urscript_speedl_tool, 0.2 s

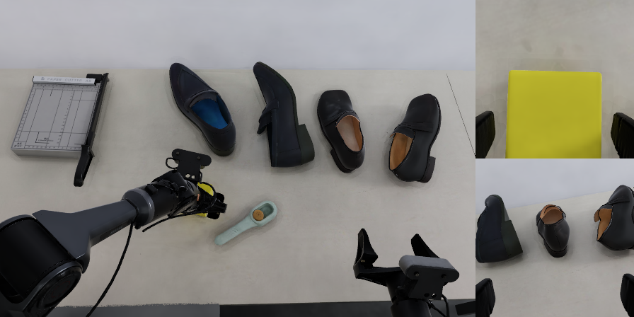R 310 681 196, 2 30 95, 99 12 -5, 100. L -68 806 322, 10 93 34, 96 0 -28, 89. Camera 859, 3 88 47, 100 -4 0

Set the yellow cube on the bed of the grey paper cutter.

speedl(in_tool([0.000, 0.000, 0.000, 0.00, 0.00, 0.00]), a=5) # right
rq_move(0) # right
speedl(in_tool([-0.003, -0.003, 0.054, 0.00, 0.00, 0.00]), a=5) # left
rq_move(31) # left
